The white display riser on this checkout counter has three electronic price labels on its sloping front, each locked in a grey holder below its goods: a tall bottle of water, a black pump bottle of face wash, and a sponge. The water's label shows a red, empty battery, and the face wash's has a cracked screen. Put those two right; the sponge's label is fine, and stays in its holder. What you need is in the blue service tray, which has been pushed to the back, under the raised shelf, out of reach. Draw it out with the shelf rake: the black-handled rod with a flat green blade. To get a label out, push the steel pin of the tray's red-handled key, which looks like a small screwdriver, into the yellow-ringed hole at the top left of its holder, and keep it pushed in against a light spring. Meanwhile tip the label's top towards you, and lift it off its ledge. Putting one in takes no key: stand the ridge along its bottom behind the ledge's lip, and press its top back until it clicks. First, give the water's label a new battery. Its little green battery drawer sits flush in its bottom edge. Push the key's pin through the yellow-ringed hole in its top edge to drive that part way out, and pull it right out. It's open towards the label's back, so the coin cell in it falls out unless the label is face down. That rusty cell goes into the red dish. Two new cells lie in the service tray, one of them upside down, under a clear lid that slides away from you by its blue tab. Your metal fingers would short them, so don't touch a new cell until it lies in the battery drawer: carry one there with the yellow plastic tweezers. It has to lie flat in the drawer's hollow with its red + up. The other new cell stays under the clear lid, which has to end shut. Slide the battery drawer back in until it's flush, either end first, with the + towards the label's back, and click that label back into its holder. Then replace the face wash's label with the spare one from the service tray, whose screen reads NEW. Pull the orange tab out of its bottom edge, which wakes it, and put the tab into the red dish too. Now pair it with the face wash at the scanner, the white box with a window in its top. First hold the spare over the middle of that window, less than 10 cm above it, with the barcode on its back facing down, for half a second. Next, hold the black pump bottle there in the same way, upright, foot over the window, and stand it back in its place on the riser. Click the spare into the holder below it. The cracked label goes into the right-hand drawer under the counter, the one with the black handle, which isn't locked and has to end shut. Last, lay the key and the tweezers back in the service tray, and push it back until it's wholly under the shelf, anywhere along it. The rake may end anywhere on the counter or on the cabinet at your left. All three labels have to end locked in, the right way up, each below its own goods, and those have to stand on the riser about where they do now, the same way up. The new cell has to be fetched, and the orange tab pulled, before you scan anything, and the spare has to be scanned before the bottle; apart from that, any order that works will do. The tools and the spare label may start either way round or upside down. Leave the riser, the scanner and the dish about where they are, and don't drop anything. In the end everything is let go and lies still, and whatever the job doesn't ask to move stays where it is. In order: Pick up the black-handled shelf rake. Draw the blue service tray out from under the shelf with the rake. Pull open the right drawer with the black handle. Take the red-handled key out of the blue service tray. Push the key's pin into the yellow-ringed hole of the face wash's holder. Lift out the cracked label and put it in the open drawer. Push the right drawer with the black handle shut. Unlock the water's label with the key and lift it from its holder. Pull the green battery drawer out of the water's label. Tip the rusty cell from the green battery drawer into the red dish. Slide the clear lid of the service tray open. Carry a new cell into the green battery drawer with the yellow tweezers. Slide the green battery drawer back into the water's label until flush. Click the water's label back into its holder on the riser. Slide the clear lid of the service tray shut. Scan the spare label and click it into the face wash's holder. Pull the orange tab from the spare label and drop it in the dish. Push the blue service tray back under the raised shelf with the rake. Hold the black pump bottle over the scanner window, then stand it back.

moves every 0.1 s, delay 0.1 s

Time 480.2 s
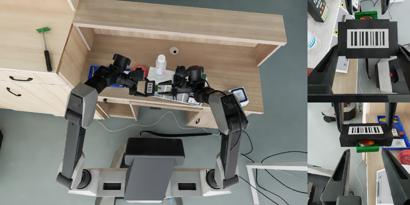C571 R512692336403524506506499600042 L501695337583556494493500400076

R495503501
R494502502
R494502501
R497501501500500500460
R499501501500500500460
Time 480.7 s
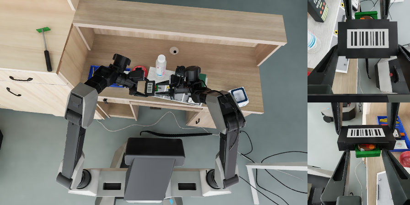C571 R509693336403523506506499600036 L501695337583556494493500400076

R500500501500501500471
R500500501500501500471
R500500501500501500471
hold
hold
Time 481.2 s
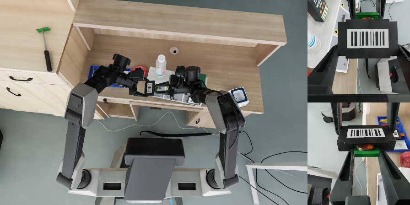C571 R509693336403523506506499600030 L501695337583556494493500400076

hold
hold
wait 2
R503499500
R506499499
R508498499
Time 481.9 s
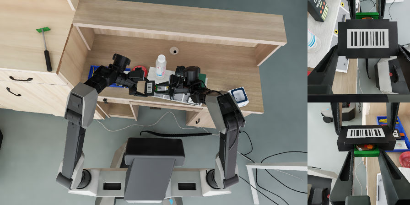C571 R509693336403523506506499600030 L501695337583556494493500400076

R510498500
R510498500
R508498500
R508498499
R509498499
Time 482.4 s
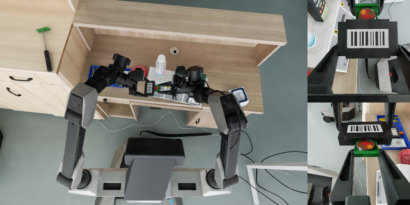C571 R512693336403523506506500600030 L501695337583556494493500400076

R508498499
R508498500
R507497499
R507497499
R507496499
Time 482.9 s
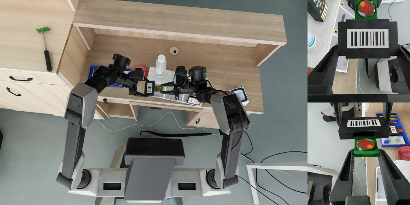C571 R515693336403524507507500600030 L501695337583556494493500400076

R508496499
R507496499
R504497500
R501498499
R500498499
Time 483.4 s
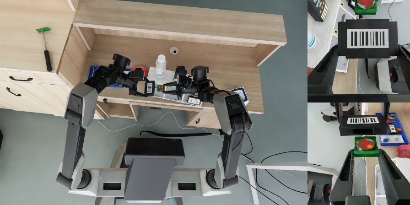C571 R518692336403524507507500600030 L501695337583556494493500400076

R500498499
R501498499
R501498499
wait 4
L485499502499495501490
L470498505499491501490
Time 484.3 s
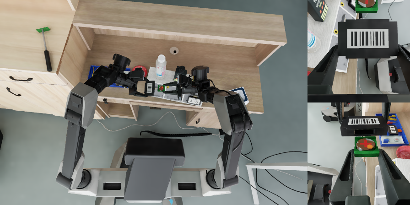C571 R518692336403523506507500600030 L501695337583556494493500400076

L471497505499491501490
L477507506499487501490
L482518505498484502490
L478524503497482503490
L476524505498481503490
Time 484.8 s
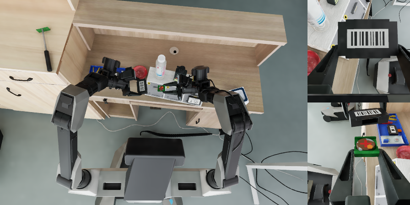C571 R518692336403523506507500600030 L490698340581557510514498401076

L477523505498481502490
L478523504498481502490
L477524505498480503490
L477523505497481503490
R491507502500499501490 L477523505497481502490
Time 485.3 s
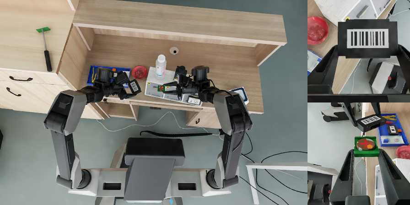C571 R518692336403523506507500600030 L480709344571561534546496411076

R482514503500498503490 L477524505498481502490
R476520503499498503490 L477526504498481503490
R475523502499498503490 L478526504497481503490
R476523501499498503490 L478527504497481502490
R477524502499498503490 L478526505497481502490
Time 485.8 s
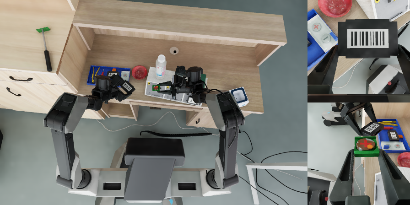C571 R511696338402518505505498600030 L470719347554564554573496432076

R476524502498498502490 L477526505497481503490
R476524502498498502490 L478525505497481503490
R476523502499498503490 L478525505497481502490
R476524502499498503490 L478526504497481502490
R476525502499498503490 L477526505498481502490
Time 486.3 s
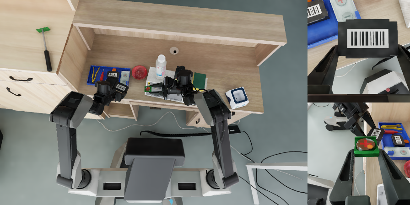C571 R501704340401512502502499600030 L460730351532568566591496460076

R476524502499498503490 L478525505498481503490
R477524502499498503490 L479528506498482503490
R477523502 L482530505498484502490
R484518500499499501490 L489521504499490501490
R486515500499499501490 L494519504499496500490
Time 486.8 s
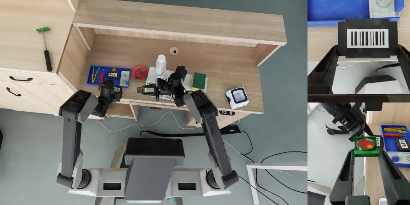C571 R491712342400508500500499600030 L450743353509572569599499488076

R487514501500499502490 L497518505
R487513501 L497517505
R489513499499499501490 L497517501
R490511500 L498510502
R491509500500499501490 L498505502
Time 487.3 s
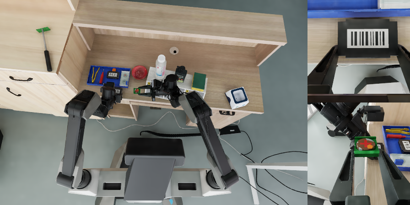C571 R486716342400505498498499600030 L449750354507572569600499490076

R491509500 L499504502
R492509500499500501490 L499504502
R492509500 L498504502
R492509499500499501490 L498504501
R493508499 L499503502
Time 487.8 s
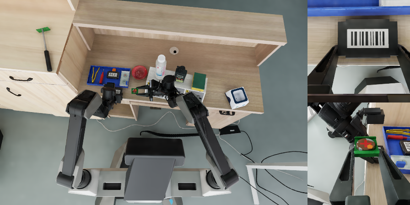C571 R483718343400503498498499600030 L449752354507572569600499490076

R495506499 L499502502501499501514
R497504499 L498501502501499501513
R498502499 L499501501500500500512
R498502499
R499502499
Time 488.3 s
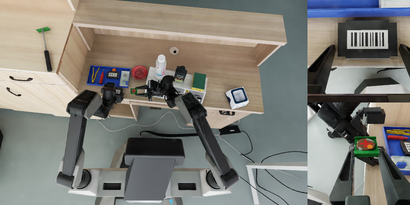C571 R482719344400503497497498600030 L450752355507571570600499490088

R499502499
R499502499
R499502499
hold
hold
hold
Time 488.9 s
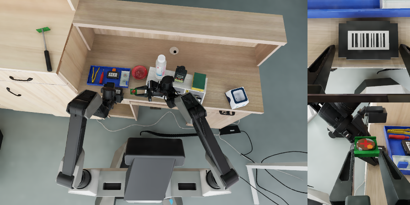C571 R481720343400503497497499600030 L449752355507571570600499491088

hold
L501483495500502500493
L502467491500505499493
L506462492503512497491
L508468495505516496494
L506481494505517496493
L506486493504518496500
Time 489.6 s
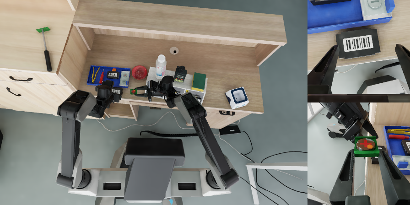C571 R481720343400503497497499600030 L452740353523568570596496473076

L506487494504518496495
L506485496504517496500
L507485497504517496495
L507485497505518496500
L507485497505518496494
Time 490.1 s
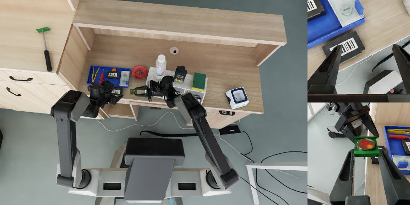C571 R481720343400503497497499600030 L457735349550561562581492442069

L506485498505517496500
L507484498505517496495
L507484498505517496500
L507484499505518496495
L507484499505518496500
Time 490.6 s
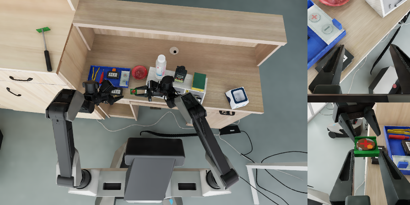C571 R481720343400503497497499600030 L460729347570553548561491421062

L507485499504517496494
L508486498504518496500
L508486498504518496494
L508485499504517496500
L509487498504518496495
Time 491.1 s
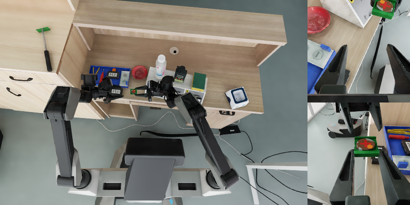C571 R481720343400503497497499600030 L465721345587544523528495404053

L510487498504518495500
L510492500502512497500
L509497501501507498500
L510498499501505499500
L511499498501505499500
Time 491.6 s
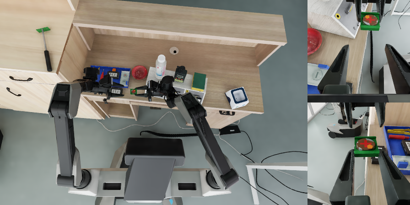C571 R481720343400503497497499600030 L468718344592539507508499400049

L511499498501505499500
L510500498501504499500
L507500498
L505499498
L503499499
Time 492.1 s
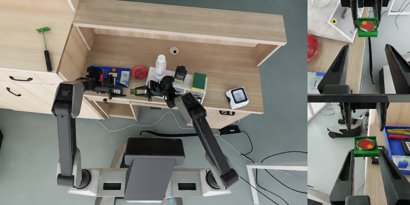C571 R481720343400503497497499600030 L471718344593538502502500400049

L503499499
L503499499
L503499498
L502500499
L501500499
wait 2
L507503500499500500493
L512505499499500500493
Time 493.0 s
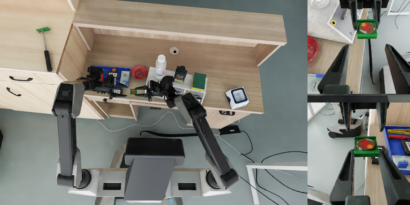C571 R481720343400503497497499600030 L472717343593537502502500400048

L513507498
L510507498
L507506499
L505504499
L505504499
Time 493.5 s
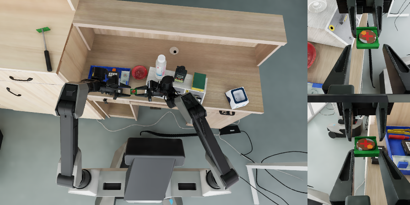C571 R481720343400503497497499600030 L477719343593536501501500400042

L506505499
L507505499
L506504499
L502503499499500500460
L500503499499499500460
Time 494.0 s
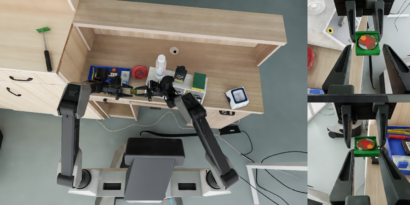C571 R481720343400503497497499600030 L480720343593536501501500400042

L499502499499499500471
L499502500499499500471
L499501500500500501471
hold
hold
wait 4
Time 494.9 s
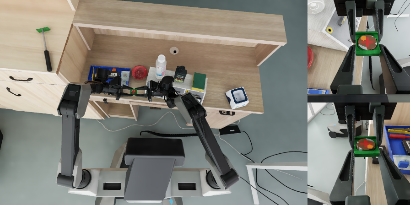C571 R481720343400503497497499600030 L480720343593536501501500400030

R500499500500500500516
R500500500500500500516
R500499500500500500514
hold
hold
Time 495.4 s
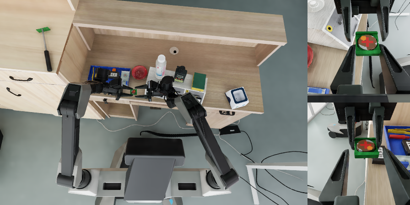C571 R481720343400503497497499600045 L480721343593538501501500400030

hold
hold
R511500500
R523499501
R530498503 L495502507498495500490
R531498505 L490505515496490501490
